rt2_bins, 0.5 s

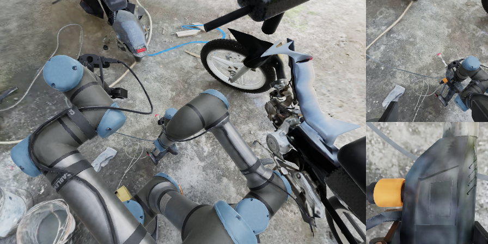R 545 125 100, -8 14 -99, 48 -86 -16, 82. L 377 279 811, 52 2 -86, -2 -100 -3, 88. Camera -97 18 1385, 53 0 -85, -2 -100 -1

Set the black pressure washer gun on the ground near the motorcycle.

0 160 32 134 128 128 128 44 128 128 128 128 128 128 0
